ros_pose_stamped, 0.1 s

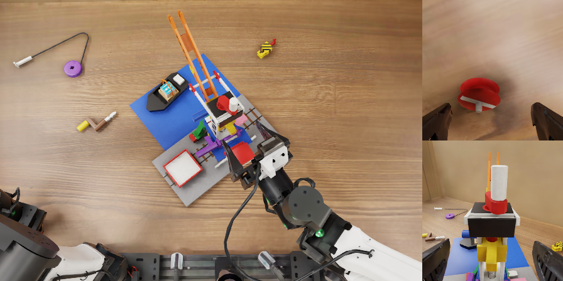R 249 -35 235, 86 51 -1, 51 -86 0, 74. L 98 470 43, -19 8 -98, 27 96 2, 70. Camera 29 21 890, 31 1 -95, -1 -100 -1
right_pose: {position: {x: 0.2495, y: -0.0348, z: 0.2352}, orientation: {x: -0.685, y: -0.188, z: -0.679, w: 0.185}}
right_gripper: {position: 0.0743}
left_pose: {position: {x: 0.0977, y: 0.4697, z: 0.0433}, orientation: {x: -0.137, y: -0.985, z: -0.026, w: 0.100}}
left_gripper: {position: 0.0696}

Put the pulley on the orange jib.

right_pose: {position: {x: 0.2494, y: -0.0347, z: 0.2355}, orientation: {x: -0.685, y: -0.188, z: -0.679, w: 0.185}}
right_gripper: {position: 0.0742}
left_pose: {position: {x: 0.0893, y: 0.4598, z: 0.0297}, orientation: {x: -0.147, y: -0.983, z: -0.008, w: 0.106}}
left_gripper: {position: 0.0701}
